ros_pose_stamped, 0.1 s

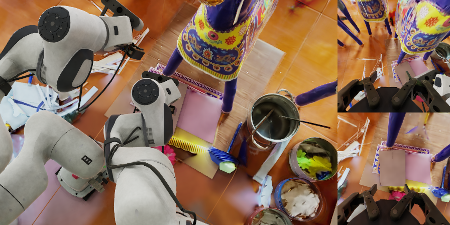R 287 108 166, 17 7 -98, 39 -92 0, 88. L 349 250 397, 49 0 -87, -4 -100 -3, 88. Camera 65 -127 1190, 22 18 -96, 62 -78 0
right_pose: {position: {x: 0.2868, y: 0.1076, z: 0.1661}, orientation: {x: -0.976, y: -0.197, z: -0.092, w: 0.019}}
right_gripper: {position: 0.0875}
left_pose: {position: {x: 0.3492, y: 0.2501, z: 0.3968}, orientation: {x: -0.968, y: 0.021, z: -0.251, w: 0.008}}
left_gripper: {position: 0.0878}

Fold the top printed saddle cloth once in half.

right_pose: {position: {x: 0.2876, y: 0.1082, z: 0.1646}, orientation: {x: -0.976, y: -0.196, z: -0.091, w: 0.019}}
